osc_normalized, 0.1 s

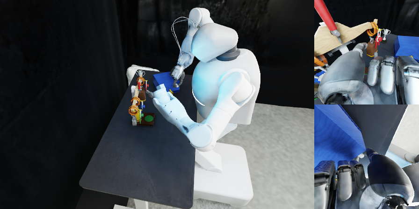R 258 -281 83, -3 10 -99, -87 -49 -2, 16, tips -51 -81 195, -47 -103 195, -27 -76 98, -7 -80 92, 11 -87 83. L 446 -18 211, 60 -80 5, -50 -42 -76, 39, tips -50 73 198, -49 121 198, -22 76 100, -3 78 94, 16 85 83. Camera 309 932 973, 7 -74 -67, -100 -10 0

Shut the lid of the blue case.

[-0.001, 0.003, -0.007, 0.000, 0.000, 0.000, 1.00, 0.000, 0.000, 0.000, 0.000, 0.000, 0.000, 0.000, 0.000, 0.000, 0.000, 0.000, 0.000, 0.000, 0.000, 0.000, 0.000, 0.000, 0.000, 0.000, 0.000, 0.000, 0.16, 0.000, 0.000, 0.000, 0.000, 0.000, 0.000, 0.000, 0.000, 0.000, 0.000, 0.000, 0.000, 0.000, 0.000, 0.000]
